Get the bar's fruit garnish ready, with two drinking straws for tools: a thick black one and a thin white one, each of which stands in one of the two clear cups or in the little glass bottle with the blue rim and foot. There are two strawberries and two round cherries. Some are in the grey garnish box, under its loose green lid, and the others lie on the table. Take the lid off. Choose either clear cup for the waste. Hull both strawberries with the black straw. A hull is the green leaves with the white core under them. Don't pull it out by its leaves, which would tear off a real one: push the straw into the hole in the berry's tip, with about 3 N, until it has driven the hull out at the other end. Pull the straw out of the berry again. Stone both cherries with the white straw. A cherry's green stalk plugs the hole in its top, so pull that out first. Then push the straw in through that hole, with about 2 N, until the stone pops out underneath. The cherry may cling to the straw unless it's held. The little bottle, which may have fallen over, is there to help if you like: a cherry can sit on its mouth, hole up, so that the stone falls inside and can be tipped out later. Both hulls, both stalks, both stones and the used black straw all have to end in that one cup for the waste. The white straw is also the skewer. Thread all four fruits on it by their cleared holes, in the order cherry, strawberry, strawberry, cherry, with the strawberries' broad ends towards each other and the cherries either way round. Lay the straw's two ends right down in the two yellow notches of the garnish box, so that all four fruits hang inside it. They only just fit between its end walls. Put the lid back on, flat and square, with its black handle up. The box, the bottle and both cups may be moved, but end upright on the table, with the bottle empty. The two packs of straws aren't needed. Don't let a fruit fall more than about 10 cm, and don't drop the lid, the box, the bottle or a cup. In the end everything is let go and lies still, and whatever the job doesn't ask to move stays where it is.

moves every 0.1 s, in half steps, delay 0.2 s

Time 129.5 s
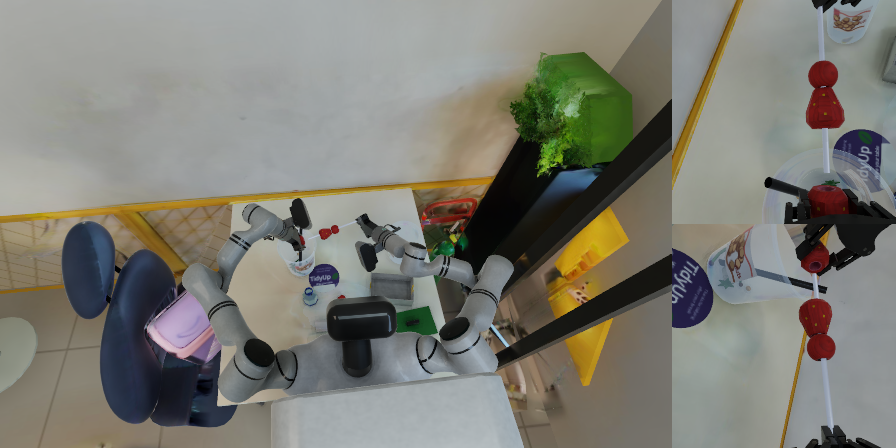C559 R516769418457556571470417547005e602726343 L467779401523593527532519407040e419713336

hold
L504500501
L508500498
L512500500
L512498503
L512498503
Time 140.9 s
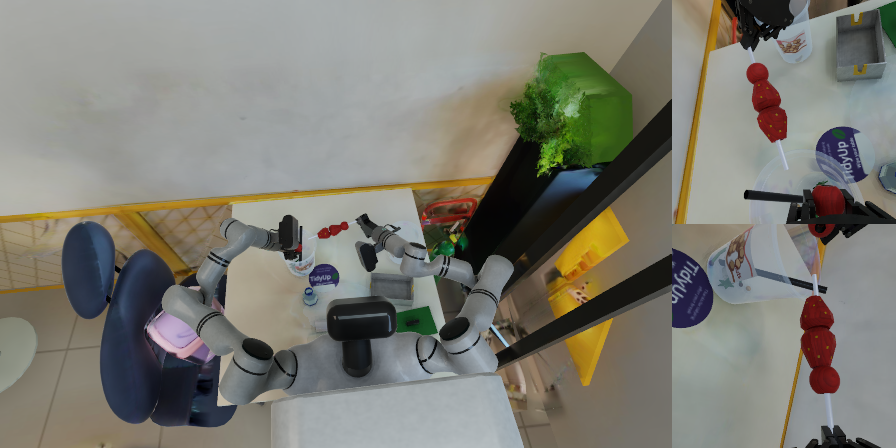C559 R516769418457556571470417547005e602726343 L463775396537587531517527405031e410718325

L533510519498494496490
L526502507
L508500503
hold
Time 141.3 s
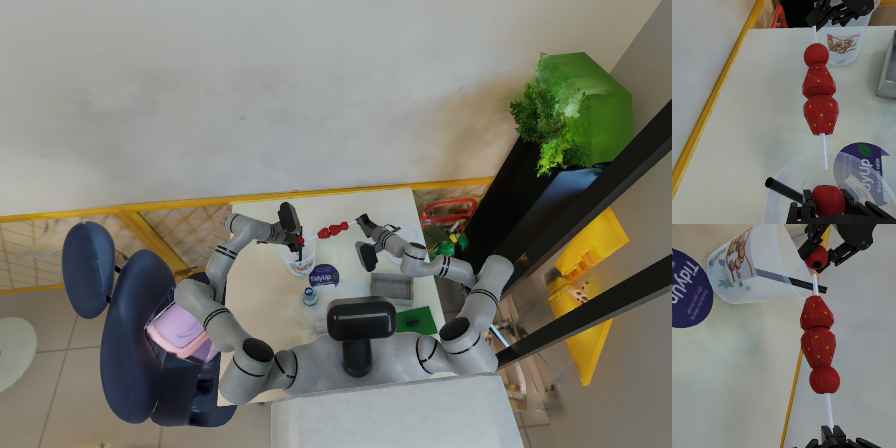C559 R516769418457556571470417547005e602726343 L467779401538587531532520407031e414720329

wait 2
L503504502
L508508503
L511506502
L512500503
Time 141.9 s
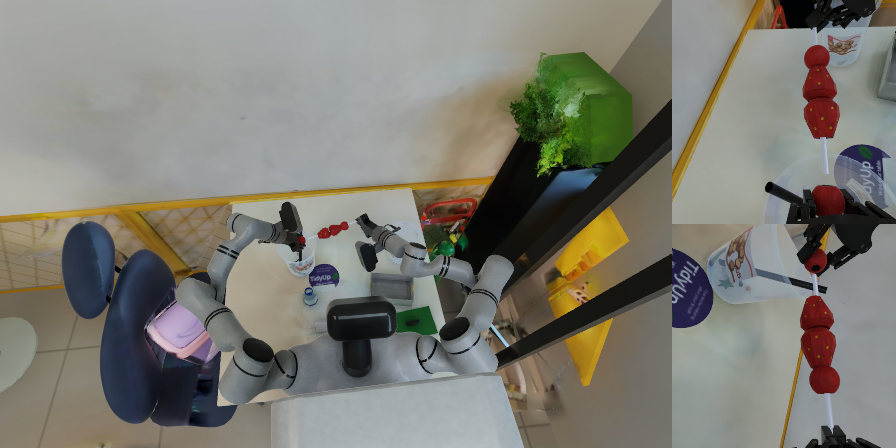C559 R516769418457556571470417547005e602726343 L467780402538587531532520407031e415720329

L511498505
L511498505
L509498504
L512498503
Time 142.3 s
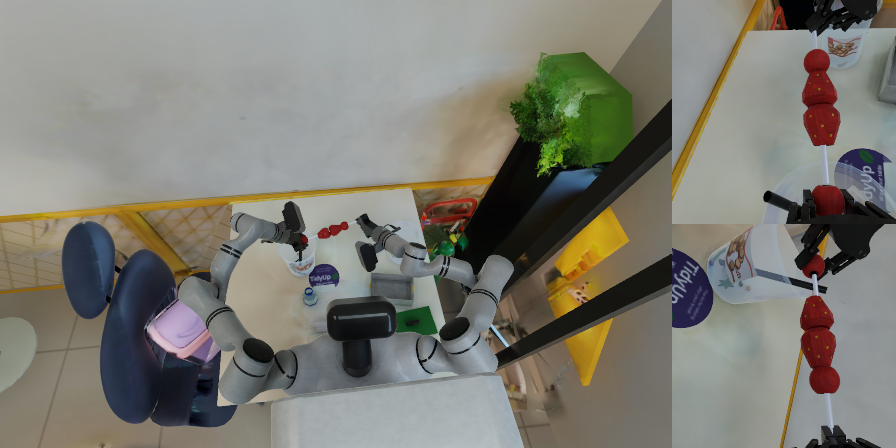C559 R516769418457556571470417547005e602726343 L469779402538587531532519407031e416720330

L511498502
L508498503
L508500503
L509500501
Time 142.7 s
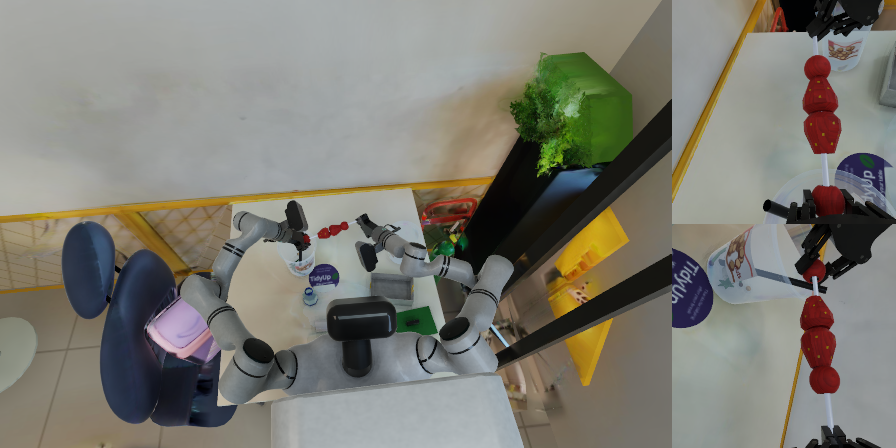C559 R516769418457556571470417547005e602726343 L471779403538587531532520407031e417720331

L509498501
L509498501
L511498502
L511498502
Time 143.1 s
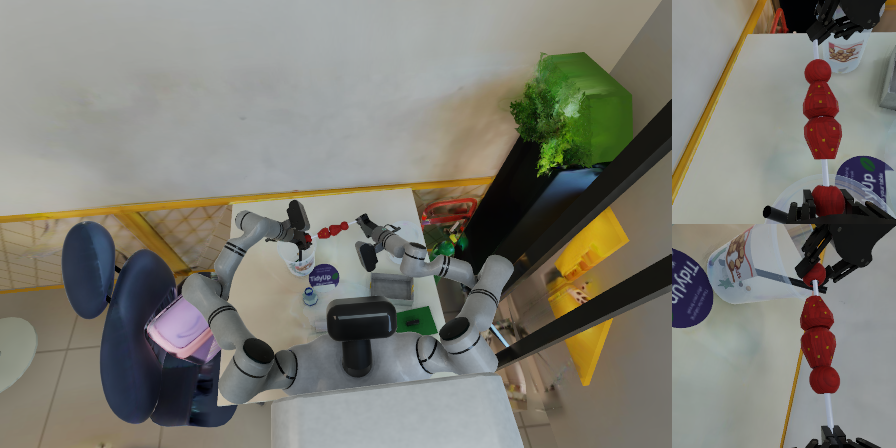C559 R516769418457556571470417547005e602726343 L473779403538587532532520407031e418720332

L511498502
L509500501
L513498502
L515498503
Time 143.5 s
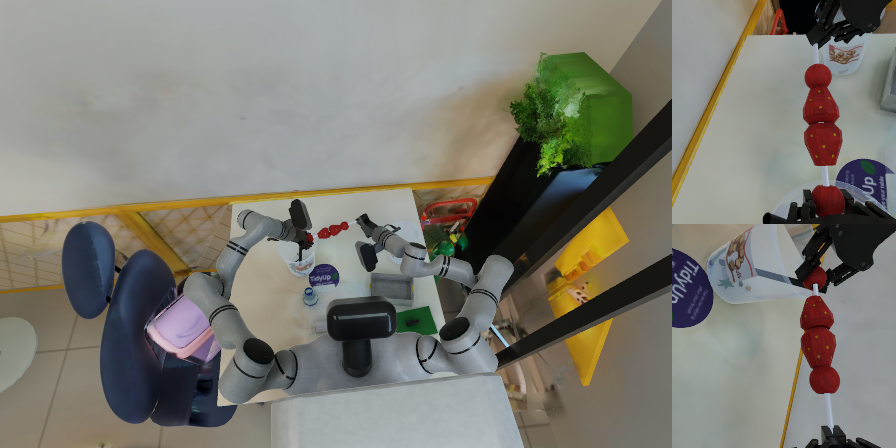C559 R516769418457556571470417547005e602726343 L474779404538587532532520407031e419720333

L512498503
L512498503
L514498504
L512498503
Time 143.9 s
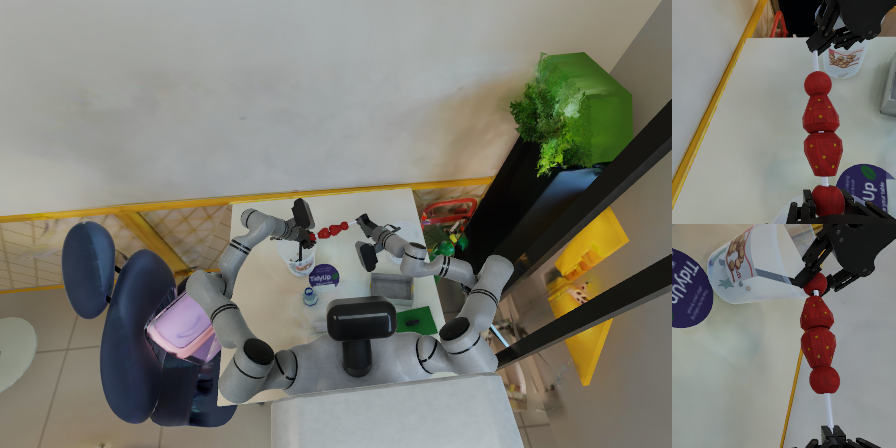C559 R516769418457556571470417547005e602726343 L477778404538587532532520407031e420719334

L512498503
L514498504
L512498503
L513498502
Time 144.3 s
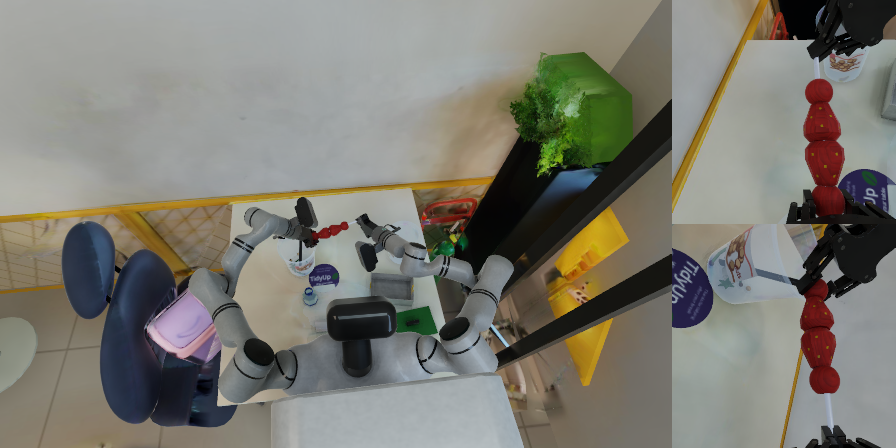C559 R516769418457556571470417547005e602726343 L479778405538587532532520407031e422719335

L515498503
L514498504
L508500503
hold
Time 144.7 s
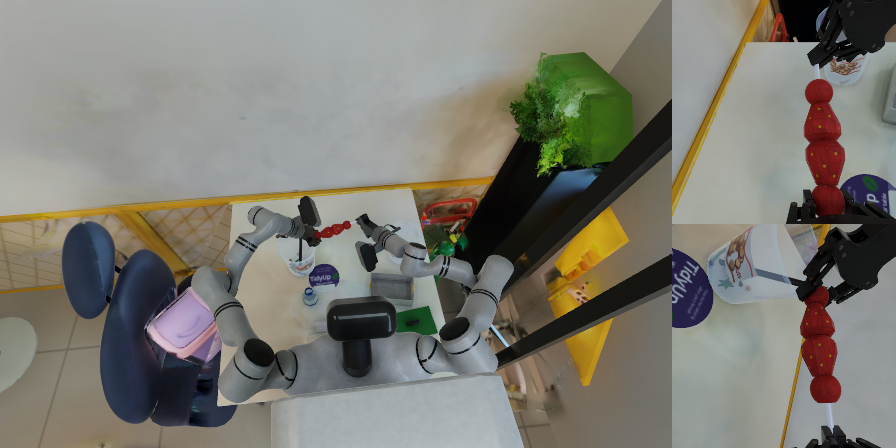C559 R516769418457556571470417547005e602726343 L481777406538587532532520407031e423719336

hold
hold
L501500498500500500521
L501500498500500500521
L501500498500500500518
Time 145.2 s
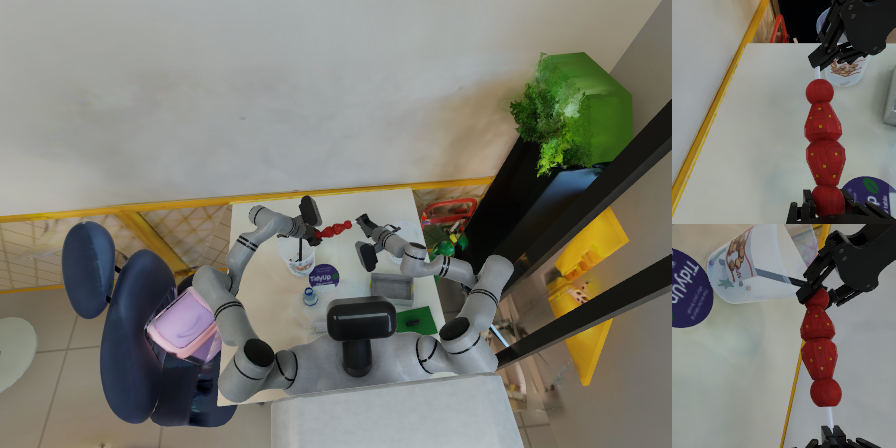C559 R516769418457556571470417547005e602726343 L482777406538587532532520407033e424719337

hold
hold
hold
hold
